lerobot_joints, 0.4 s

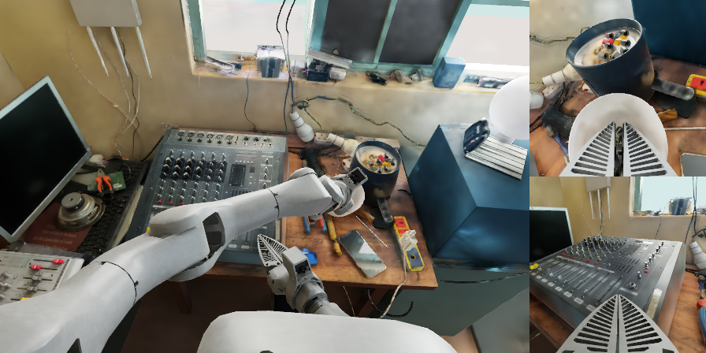R joints -78 -18 -25 -119 2 -13 2, 458 43 117, 80 51 -30, 54 -84 0, 0. L joints -4 -2 75 -60 -45 43 15, 658 -208 89, 61 -37 -70, -72 -62 -30, 10. Camera 1 36 888, 66 1 -75, 5 -100 3
{"right_j1.pos": -77.8, "right_j2.pos": -18.3, "right_j3.pos": -25.2, "right_j4.pos": -118.6, "right_j5.pos": 2.2, "right_j6.pos": -13.2, "right_j7.pos": 2.1, "right_grip.pos": 0, "left_j1.pos": -3.6, "left_j2.pos": -1.7, "left_j3.pos": 75.0, "left_j4.pos": -60.0, "left_j5.pos": -44.9, "left_j6.pos": 43.1, "left_j7.pos": 15.4, "left_grip.pos": 9}

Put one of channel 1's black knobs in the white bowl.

{"right_j1.pos": -77.8, "right_j2.pos": -18.3, "right_j3.pos": -25.2, "right_j4.pos": -118.8, "right_j5.pos": 2.3, "right_j6.pos": -14.1, "right_j7.pos": 2.2, "right_grip.pos": 0, "left_j1.pos": -4.6, "left_j2.pos": -10.3, "left_j3.pos": 77.5, "left_j4.pos": -40.5, "left_j5.pos": -41.5, "left_j6.pos": 33.2, "left_j7.pos": 8.3, "left_grip.pos": 0}
